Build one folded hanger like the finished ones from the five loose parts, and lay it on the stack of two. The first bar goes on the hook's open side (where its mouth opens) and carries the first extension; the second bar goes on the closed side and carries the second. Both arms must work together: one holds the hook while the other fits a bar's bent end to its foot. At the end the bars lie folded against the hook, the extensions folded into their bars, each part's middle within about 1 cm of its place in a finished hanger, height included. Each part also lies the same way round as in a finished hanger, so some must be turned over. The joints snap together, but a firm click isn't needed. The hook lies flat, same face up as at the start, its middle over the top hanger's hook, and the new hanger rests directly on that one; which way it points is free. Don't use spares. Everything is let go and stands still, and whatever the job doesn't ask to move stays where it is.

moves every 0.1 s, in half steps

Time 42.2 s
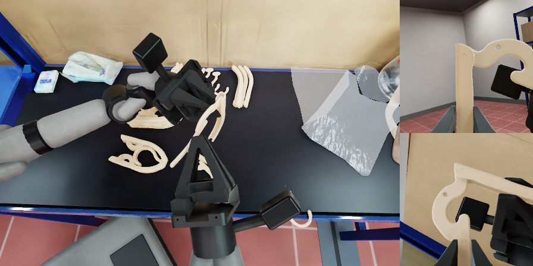C566 R499575283486466593528589537009e487562155 L507577294564453439437514424011e398593280

R514496507 L500498493
R513496506 L501498496
R512496503 L500498493
R512496501 L498500492
R512498501 L498500492
R512498501 L498500492
R512496501 L498500492
R512496501 L498500492
R512496501 L498500492
R512498501 L499500490
R508504498512504489492 L494500487489502509490
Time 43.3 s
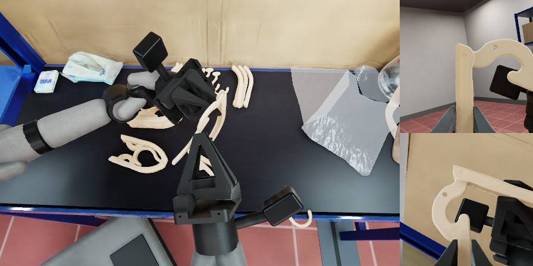C566 R500574284485465592529588538009e487563157 L507576294565453440437513423011e397593280

R508510496523504480492 L492500483478502519490
R508520498528504476492 L489502481472502524490
R507526504527502477492 L487512487472500527490
R509520508529502478492 L488504489471500526490
R511518509529502478492 L489502488472500524490
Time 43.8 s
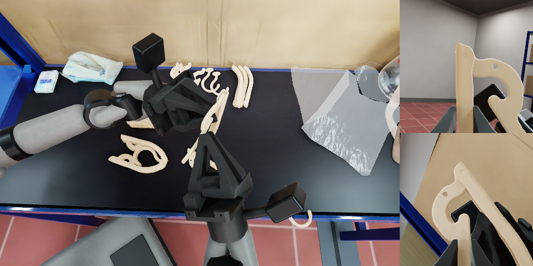C566 R501576285477447581546568557009e485571164 L506575291574453451438482424011e387594278

R508514506516502487514 L491502492484500516490
R504510501505502496505 L495504497496500507490
R504504498
R502504497 L499504502
L499504502
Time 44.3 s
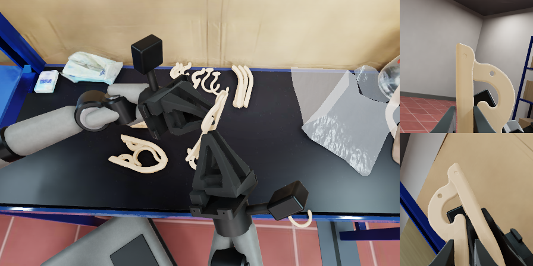C566 R502578286475444579549563560014e484574167 L505575290576454453439476425011e384594278

L499506502
L499504502
R502508489
R505514479
R505518474
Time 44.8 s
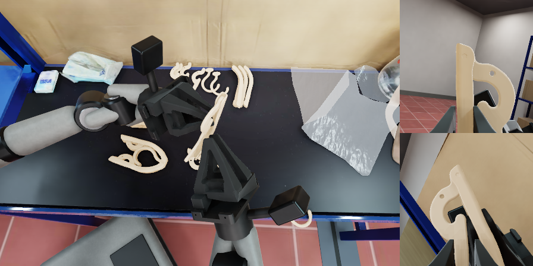C566 R503579284476444579549563560014e484574166 L505575290576454453439475425011e384594278

R506522473
R506520473
R505518472
R502512482
R504512483493498488500 L497508505509500511490
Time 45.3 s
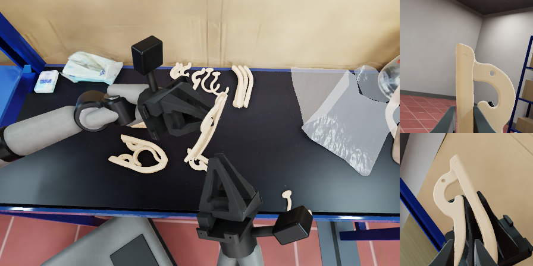C566 R505584279475445580550563559014e483573163 L505576290576456453439475425011e383594278

R505514479487496477500 L491516511520500521490
R508510481488496478500 L489512512518500517490
R510506485490496479500 L500516507518502517490
R507512483488494475500 L507520507520502521490
R508514481490494476500 L508512510519500518490
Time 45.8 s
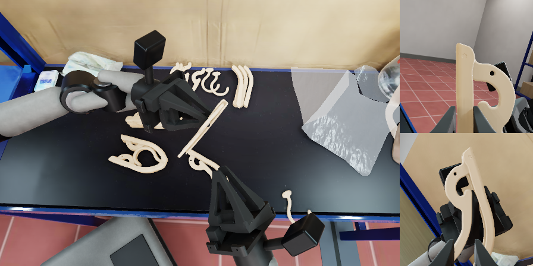C566 R506587275464460584560559554014e486568160 L503580292582476447442475422011e379589285

R513514480488496478518 L509510511520500516490
R512514482488496478518 L515518510521502519490
R514516483488496478511 L517518511521502519490
R517516482488496478500 L519516511519500518490
R516516484490494479500 L522522507517500518490
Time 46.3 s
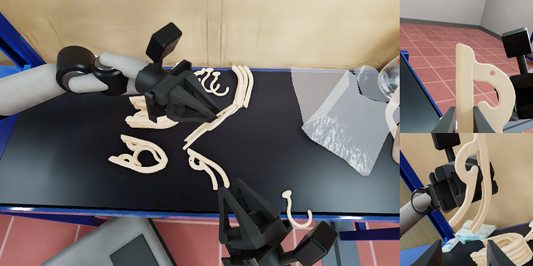C566 R510592271455476586569552550031e489564159 L507584295583497445446479419011e381584292

R518514483490494479500 L523524508517502518490
R513508487492496483500 L518518509513500513490
R512508489493496486500 L518516509514500512490
R513512487491496484500 L520522506514500514490
R517514485491496482500 L523522508516500516490
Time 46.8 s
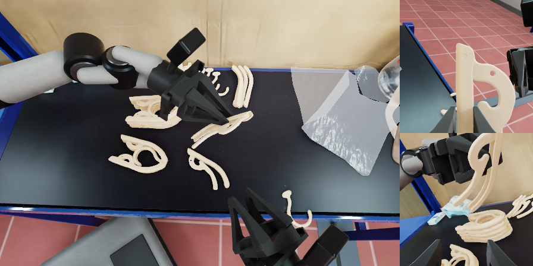C566 R514596268451490586575546548031e491560159 L511589296582514445448481417011e385580297

R517512485492496483500 L525518510515500513490
R512506489495498489500 L517512507509500508490
R511508491495498489500 L517512507509500508490
R514512490493496486500 L520518506512502511490
R519514489491496484500 L526520505514502512490
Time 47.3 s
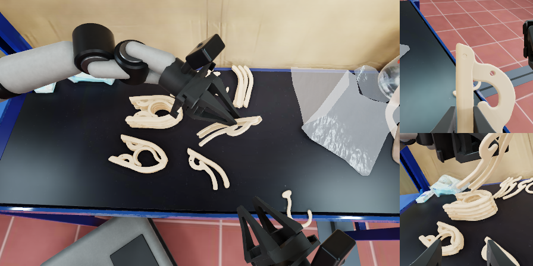C566 R518600265449501586579540546031e492558159 L515594298580528446449484416011e390576300

R519510489494496484500 L527516506514500512490
R513508492494496487500 L522512503511500509490
R512510493493496488500 L521512505509500508490
R514510493493496488500 L523518506511500509490
R517512492494496487500 L525522502512500511490
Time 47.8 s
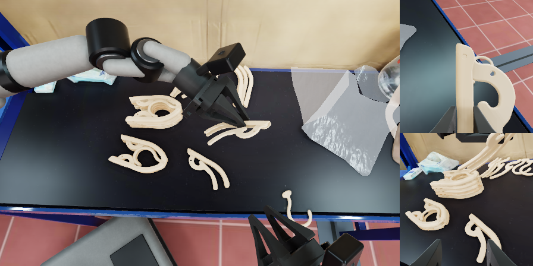C566 R523604262449513585583533545031e493557160 L519600299576540449450486414011e396573302

R517512492494496487500 L527518503512502511490
R513510494494496487500 L525514502512502511490
R516510494494496487500 L522516503512502511490
R519512493494496487500 L523518498511502509490
R519512493493494486500 L523522501511500512490
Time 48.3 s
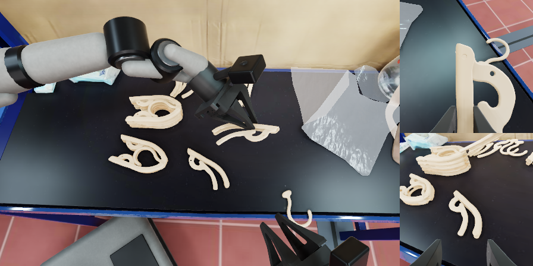C566 R528609260449524583585526545031e494556162 L524605300571553453452489413011e403570303

R518512495493494486500 L522522500511502512490
R521510495494496487500 L524516500512502511490
R511504498497498493500 L517508499508502506490
R509506497496496492500 L514510497507502504490
R512512496495496489500 L514520500509502508490
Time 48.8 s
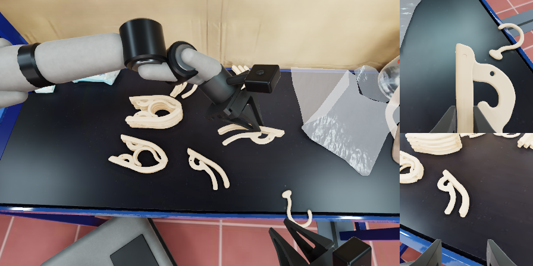C566 R532612258451533580587520545031e495556164 L527610302567562458452492412011e409567303

R521512495494496487500 L516526498509502511490
R521512495493496488500 L519520496511504509490
R519512496493496488500 L519518496511504509490
R514508497497496491500 L515514496507502507490
R514508497497496491500 L513514494507502507490
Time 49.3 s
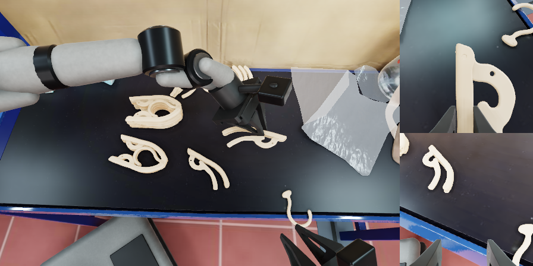C566 R537616256453542578588514545031e496556167 L530616302561570463453494412011e416565301

R517512497495496489500 L512520496509502508490
R519512496493496488500 L512524496509502511490
R518510498495496489500 L513522494509504511490
R518508498495496489500 L513518494509504508490
R516510498496496492500 L512516493507504507490
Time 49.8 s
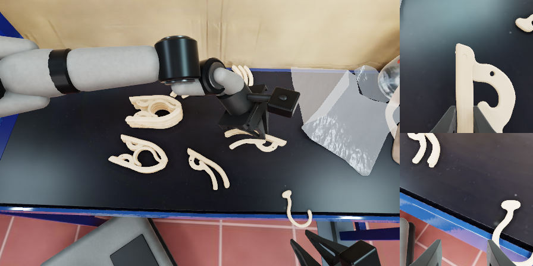C566 R543621254457550575588508546031e496556171 L532622303555577468453497412011e422563300

R510506499497496493500 L509514494506502506490
R509504501497496493500 L506512494506502506490
R510506499497496493500 L506512494507502504490
R512504501496498495500 L505512496507502504490
R509504501498498496500 L505512496506502506490
